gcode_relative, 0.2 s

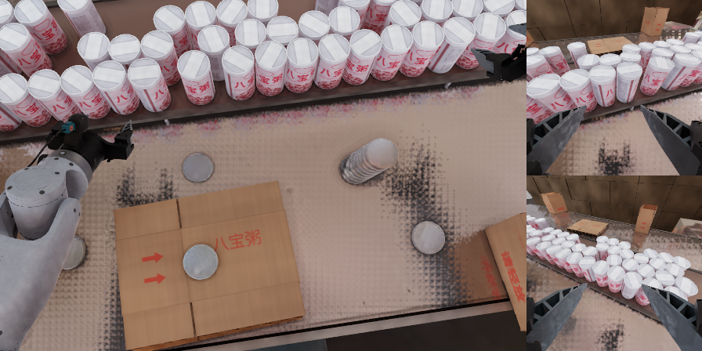R 551 -403 277, 75 31 -59, 39 -92 2, 82. L 555 297 150, 78 -22 -59, -28 -96 -1, 83. Camera 150 58 957, 31 -5 -95, -15 -99 0

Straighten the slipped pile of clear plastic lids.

T1 G91 G1 X-4.5 Y7.2 Z-8.2 A-1.0 B2.4 C-0.6 S82.2
